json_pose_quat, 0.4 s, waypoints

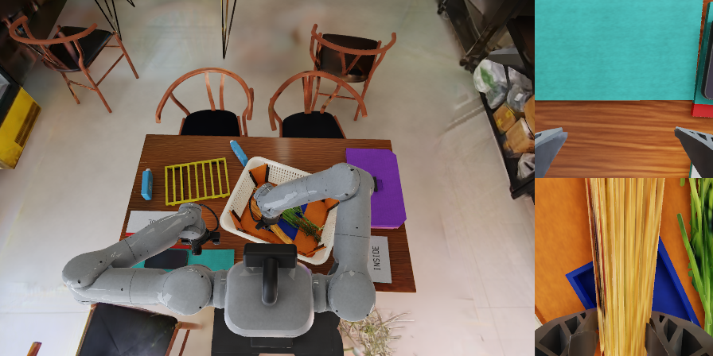R 316 5 36, 0 0 -100, 67 -75 0, 30. L 224 266 72, 0 0 -100, -5 100 0, 79. Camera -129 -13 1305, 46 3 -89, 4 -100 -2
{"right": {"position": [0.316, 0.005, 0.036], "rotation": [0.001, 0.934, 0.357, -0.001], "gripper": 0.030}, "left": {"position": [0.224, 0.266, 0.072], "rotation": [0.001, -0.023, 1.000, -0.001], "gripper": 0.079}}

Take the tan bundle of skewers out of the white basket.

{"right": {"position": [0.329, -0.007, 0.171], "rotation": [0.005, 0.937, 0.349, 0.017], "gripper": 0.019}, "left": {"position": [0.224, 0.267, 0.072], "rotation": [0.001, -0.024, 1.000, -0.001]}}
